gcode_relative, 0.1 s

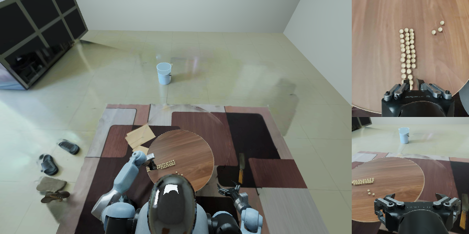R 291 -331 248, 77 22 -60, 26 -97 -3, 104. L 436 178 36, 12 -33 -94, -94 -34 0, 20. Camera -43 -9 1356, 62 3 -78, 6 -100 1

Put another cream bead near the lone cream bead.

T2 G91 G1 X0.2 Y0.6 Z0.1 A0.0 B0.0 C0.0 S21.2
